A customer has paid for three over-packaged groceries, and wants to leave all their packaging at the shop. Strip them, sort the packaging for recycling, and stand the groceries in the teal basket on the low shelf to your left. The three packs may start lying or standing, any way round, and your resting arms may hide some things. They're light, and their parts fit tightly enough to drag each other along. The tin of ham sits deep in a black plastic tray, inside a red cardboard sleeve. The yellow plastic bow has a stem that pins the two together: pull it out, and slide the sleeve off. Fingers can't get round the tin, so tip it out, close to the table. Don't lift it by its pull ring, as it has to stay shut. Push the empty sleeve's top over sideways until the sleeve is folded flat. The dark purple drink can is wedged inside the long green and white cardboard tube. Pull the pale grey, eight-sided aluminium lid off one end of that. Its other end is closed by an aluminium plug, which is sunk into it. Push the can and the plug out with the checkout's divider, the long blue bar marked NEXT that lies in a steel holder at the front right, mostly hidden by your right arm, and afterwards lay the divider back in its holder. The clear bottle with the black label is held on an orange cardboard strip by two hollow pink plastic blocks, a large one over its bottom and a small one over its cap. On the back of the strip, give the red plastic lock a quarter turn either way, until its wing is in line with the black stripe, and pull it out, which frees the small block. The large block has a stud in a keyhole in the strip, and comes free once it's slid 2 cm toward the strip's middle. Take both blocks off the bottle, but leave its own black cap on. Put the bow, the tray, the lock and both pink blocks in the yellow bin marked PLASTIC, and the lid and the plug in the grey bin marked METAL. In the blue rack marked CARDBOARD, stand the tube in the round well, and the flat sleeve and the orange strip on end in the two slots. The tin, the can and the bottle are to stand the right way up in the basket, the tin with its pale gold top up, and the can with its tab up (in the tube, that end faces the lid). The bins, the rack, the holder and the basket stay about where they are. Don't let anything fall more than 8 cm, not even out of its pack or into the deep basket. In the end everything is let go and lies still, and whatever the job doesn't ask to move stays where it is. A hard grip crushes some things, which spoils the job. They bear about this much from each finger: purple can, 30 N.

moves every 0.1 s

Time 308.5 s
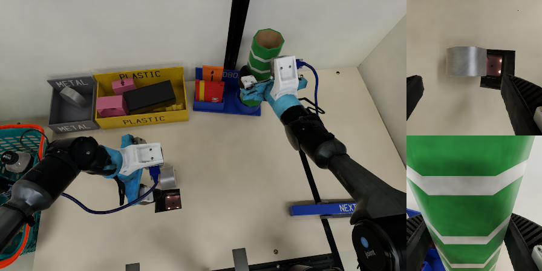C565 R542626368478531592597500523068 L473651297540591509519502402081

R500496501 L504501499
R500496501 L504501499
R500496501 L504501499
R500497501 L504501499
R500497501 L503500499
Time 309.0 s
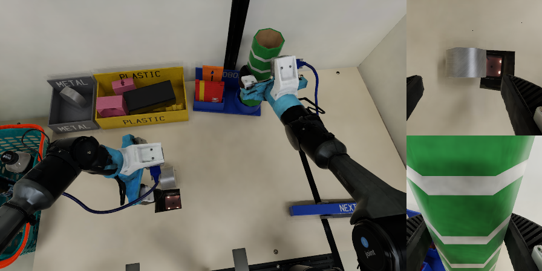C565 R542626368478531592597500523068 L474651297540591509519501402081

R500496501 L502499499
R500496501
R500497501
R500495503502500502490
R499494504502500503490
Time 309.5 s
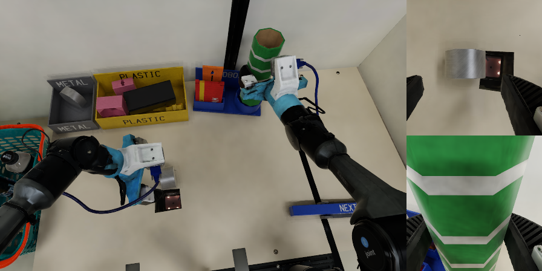C565 R542625368478530593597500523068 L474651297541591508519501402081

R499495504502500503490
R499497503
R500498503
R500498502
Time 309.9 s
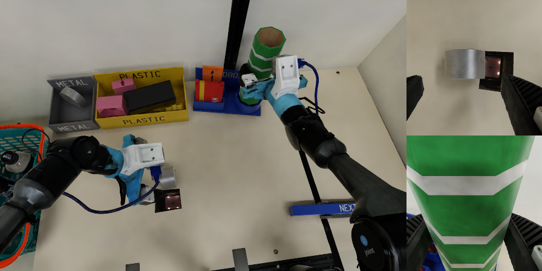C565 R542625368477529593597502523068 L474651297541591508518501402081

R500498502
R499498502
R499498502
R499498502
R499497502
R499498502
R499497502
R499497502
R499498502
R499498502
R499497502
R499497502
R499497502
R499497502
R499498502
hold
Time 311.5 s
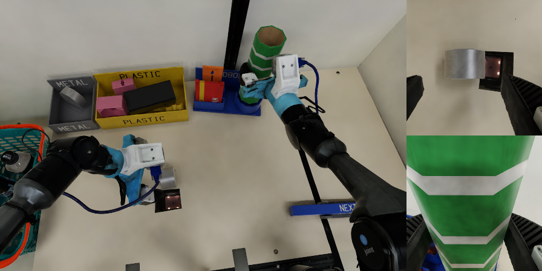C565 R542624369477528593597502523068 L474651297541591508518501402081

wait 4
R500501499
R500503498
R500506498
R501510498
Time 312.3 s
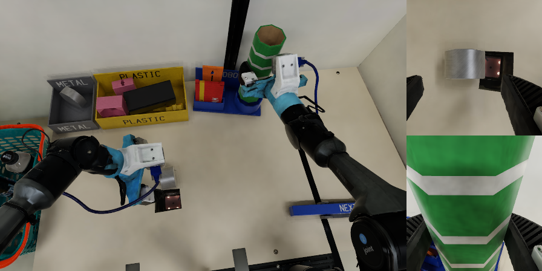C565 R542624369477527593597502524068 L474651297541591508518501402081

R501514498
R501516497
R502514497
R502514497
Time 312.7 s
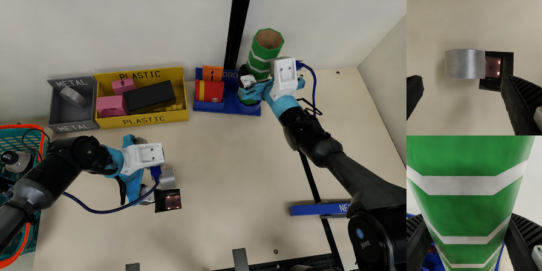C565 R542627369476527593597502524068 L474651297541591508518501402081

R502514498
R502514497
R501516497
R501519497
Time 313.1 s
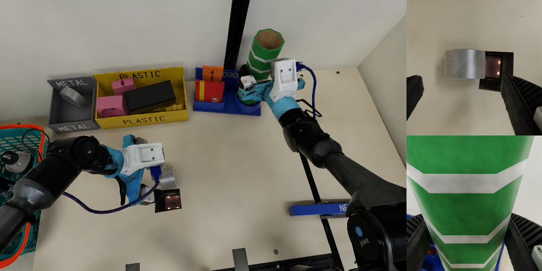C565 R542627369476525594597502524068 L474651297541591508518501402081

R501520497497501499490
R501523497496500499490
R501526497495500499490
R501527496495500499490
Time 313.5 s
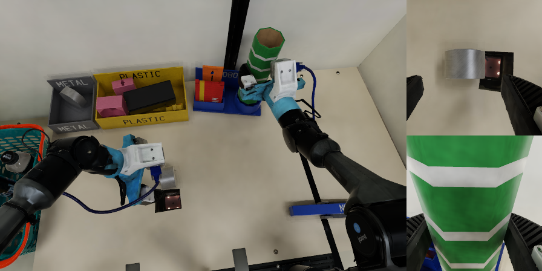C565 R542626370476522595597502524068 L474651297541591508518501402081

R501530495494501499490
R501533495493501499490
R500534494493501498490
R500537494492500498490
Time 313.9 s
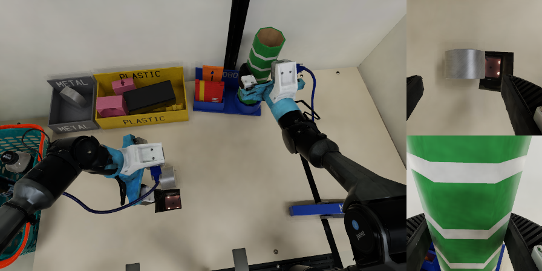C565 R542626370476520595597503524068 L474651297541591508518501402081

R500500500500500500490
hold
R500504499
R500504499
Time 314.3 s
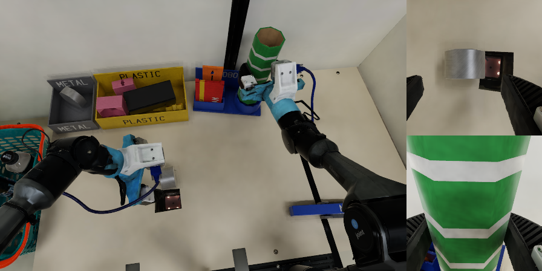C565 R542626370476519595597503524068 L474651297541591508518501402081

R500504499
R500504499
R500504499
R500502499
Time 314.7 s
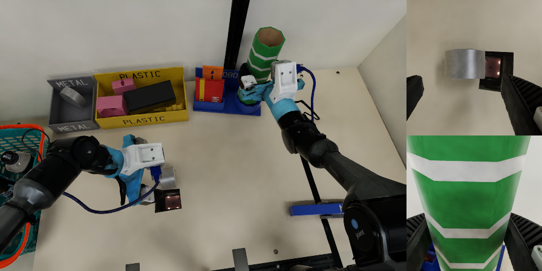C565 R542626370476519595597503524068 L474651297541591508518501402081

R499499498497500499490
R499499496494500498490
R499498494492500497490
R498496494493500497490
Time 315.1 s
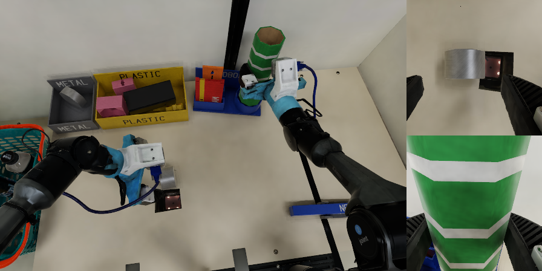C565 R543626370477526594597502523068 L474651297541591508518501402081

R498497494494500498490
R499498496497500499490
R498497497
R498497498
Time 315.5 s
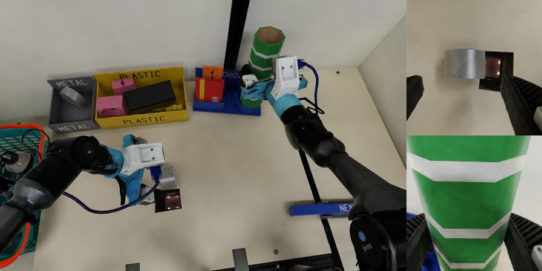C565 R543626369478529593597502522068 L474651297541591508518501402081

R498497498
R498497498
R498497498
R498497498
R498497498
R498498498
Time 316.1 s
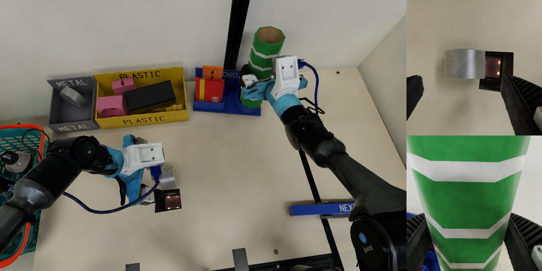C565 R543626369478530593597502522068 L474651297541591508518501402081

R498499499
hold
hold
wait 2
R499499499502500500490
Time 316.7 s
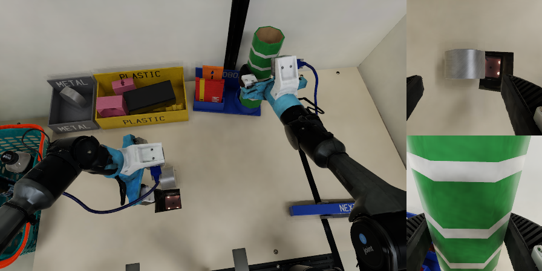C565 R543626368478530593597502523068 L474651297541591508518501402081

R498497499504500500490
R498497499506500500490
R498496500509500500490
R499497501509500500490
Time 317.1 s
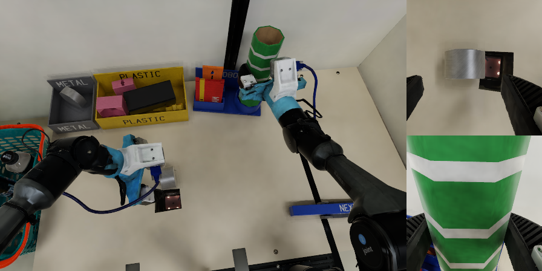C565 R542624368477523595597500523068 L474651297541591508518501402081

R500499501507500500490
R500502501504500500490
R501504500
R501505500
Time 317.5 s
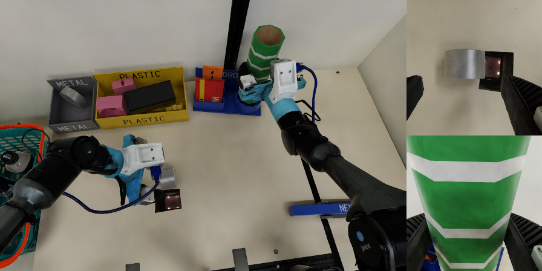C565 R541623368477519595597499524068 L474651297541591508518501402081

R501505501
R501505501
R501505501
R501505501
R501505501
R501505501
R501504501
R501504501
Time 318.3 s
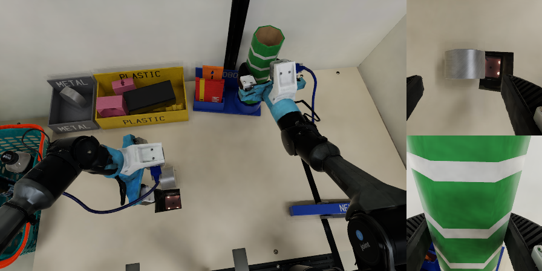C565 R541623368477519595597499524068 L474651297541591508518501402082

R501504500
R501503500
R501503500
R501503500
R501503500
R501503500
R501503500
R501503500
R500502500
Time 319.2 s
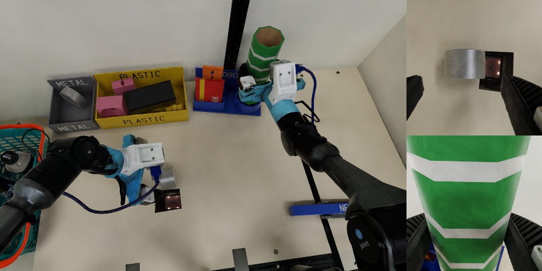C565 R541624368477519596597499523068 L474651297541591508518501402082

hold
hold
hold
R501503501
R502505501
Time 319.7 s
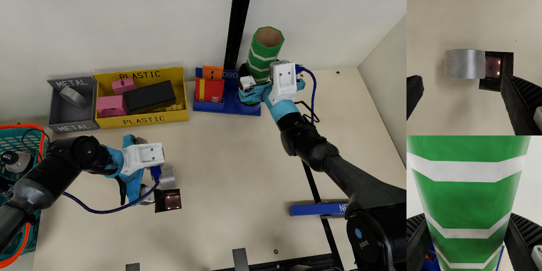C565 R542624368477519596597499523068 L474651297541591508518501402082

R501507500
R500509500
R501509500
R501509500
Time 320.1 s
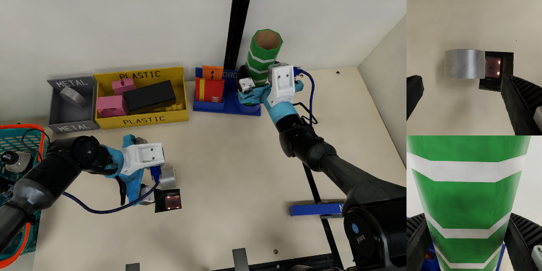C565 R541626369477518596597499524068 L474651297541591508518501402082

R501510500
R501512500
R501515499
R501516499497500500490
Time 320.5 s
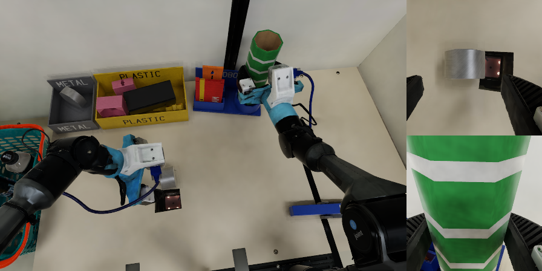C565 R542626369477516596597498524068 L474651297541591508518501402082

R501518499496500500490
R500520499496500500490
R500500500500500500490
hold
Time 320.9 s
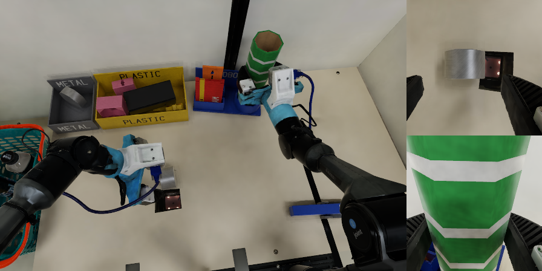C565 R542626369477515596597498524068 L474651297541591508518501402082

R500502500
R500502500
R500504500
R501506500
R501507500
R501508500
R500510501
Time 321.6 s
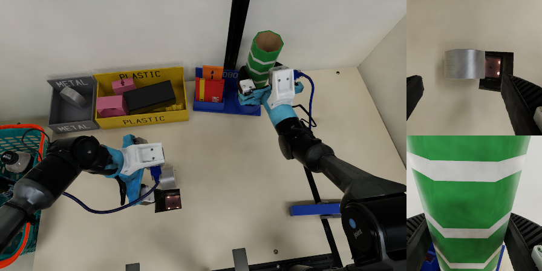C565 R542626368477514596597498524068 L474651297541591508518501402082

R500511501
R500511501
R501512501
R501512501
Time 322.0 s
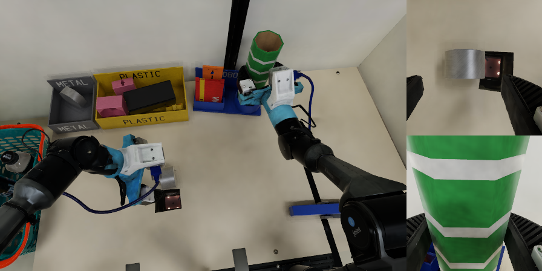C565 R542626369477513596597498524068 L474651297541591508518501402082

R501513500
R500514500
R500514500
R500514500497500500490
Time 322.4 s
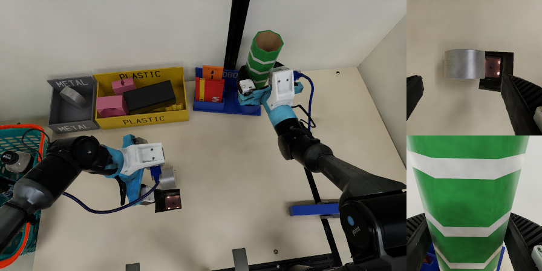C565 R542626369477512597597498524068 L474651297541591508518501402082

R500515500497500499490
R500515500496500499490
R501516500496500499490
R501516500496500499490
R500517500496500499490
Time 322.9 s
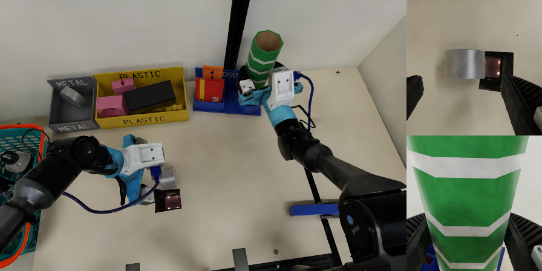C565 R542626369477511597597498524068 L474651297541591508518501402082

R500517500496500499490
R500518500496500499490
R501518500495500500490
R501519500495500499490
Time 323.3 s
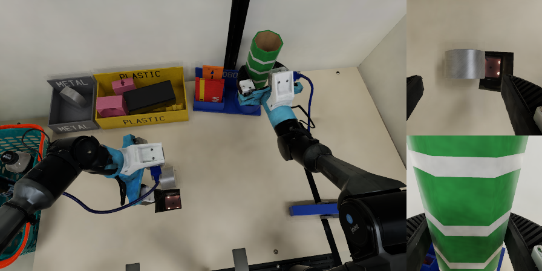C565 R542626369477510597597498524068 L474651297541591508518501402082

R501519500495500499490
R500519499495500499490
R500520499495500499490
R499520499495500499490
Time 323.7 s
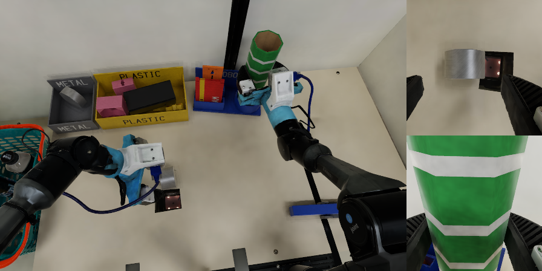C565 R542626369477510597597498524068 L474651297541591508518501402082

R499521500494500499490
R500521500494500499490
R501521501494500499490
R501522501494500499490
R501522501494500499490
R501522501494500499490
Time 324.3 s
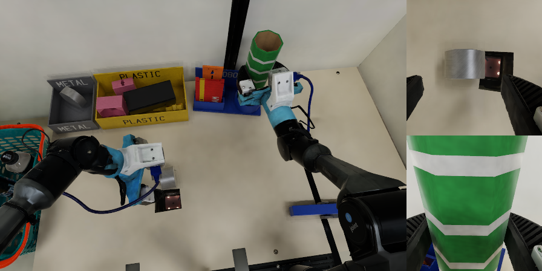C565 R542626369477509597597498524068 L474651297541591508518501402082

R501522501494500499490
R501523500494500499490
R501523500494500499490
R501523499493500499490
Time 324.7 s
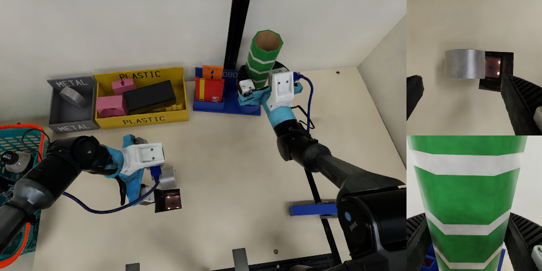C565 R542626369476509597597498524068 L474651297541591508518501402082

R501523499493500499490
R501524498493500499490
R501524498493500499490
R501524498493500499490
R500525497493500499490
R500525497493500499490
R499524498493500499490
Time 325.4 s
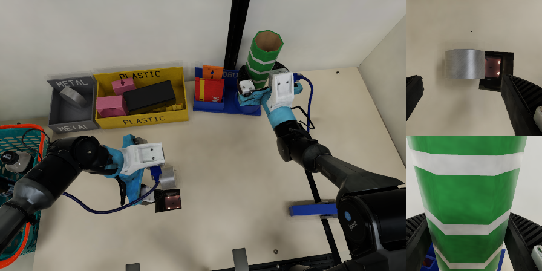C565 R542626369476508597597498524068 L474651297541591508518501402082

R499524498493500499490
R499525499493500499490
R500525499493501499490
R500524499493501499490
R499524500493500498490
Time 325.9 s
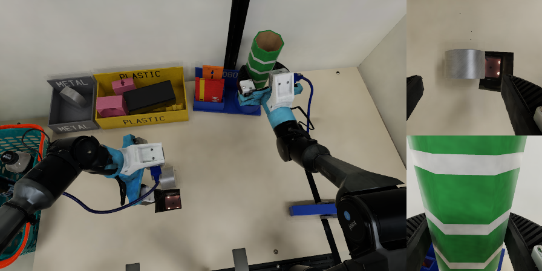C565 R542626369477508597597499523068 L474651297541591508518501402082

R499524500493500498490
R499524500493500498490
R499524501493500498490
R499524501493500498490
R499524501493500498490
R500524501493500498490
R500524501492500498490
R500524501492500498490
R501524501492500498490
R501524501492500498490
R501524501492500498490
R501524500492500498490
R501524500492499498490
R501525500492499498490
R501525499492500498490
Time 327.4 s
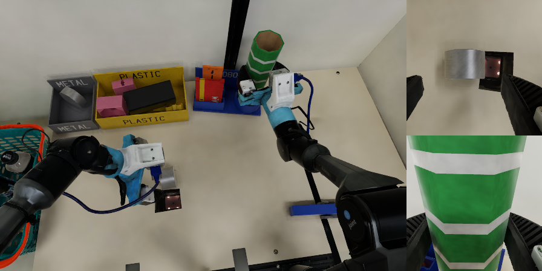C565 R542626369477507597597499523068 L474651297541591508518501402082

R500524500493500498490
R499525500492500498490
R499524500492500498490
R500524500493500498490
R501524500493500498490
R501525499492500498490
R500524498492500498490
R500524497492500498490
R500525497492500498490
R501525497492500498490
R501525497492500498490
R501525497492500498490
R500500500500500500490
hold
R500503500
R500503500
R499502500
R499502500
R499503500
R500502500
R500502500
R500502500
R499502500
R499503500
R499503500
R500502500
R500502500
R499502500
R500502500
R500502500
R499502500
R500503500
R500502500
R499502500
R499502500
R500502500
R500502500
R499503500
R500502500
R500502500
R499503500
R500499500
R500495499498500500490
R499495499494500499490
R499494499491500498490
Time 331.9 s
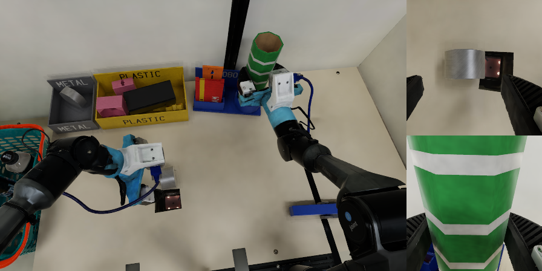C565 R542628369477512597597499523068 L474651297541591508518501402082

R499489499493500499490
R499489499494500499490
R499489499497500499490
R499489499
